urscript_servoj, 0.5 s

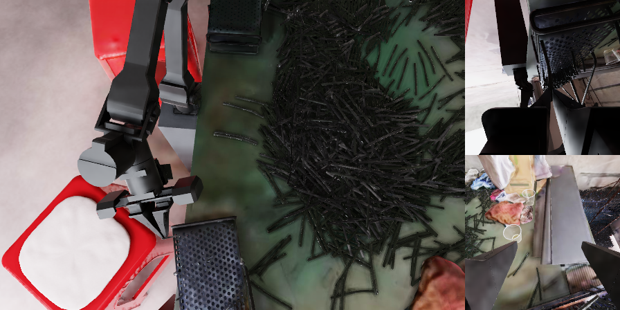R joints -1 70 73 -44 0 0, 352 -335 267, 75 -2 -66, -2 -100 1, 86. L joints -99 62 41 -14 -26 178, 23 -7 174, 32 -79 -53, 95 23 22, 1. Camera 153 -1 747, -2 26 -97, 100 9 0
servoj([-0.0109, 1.2233, 1.2762, -0.7720, 0.0047, -0.0020]) # right
rq_move(0) # right
servoj([-1.7227, 1.0856, 0.7111, -0.2503, -0.4472, 3.1055]) # left
rq_move(251) # left

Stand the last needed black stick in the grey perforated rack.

servoj([-1.7138, 1.0840, 0.6619, -0.1891, -0.4321, 3.1157]) # left
rq_move(255) # left
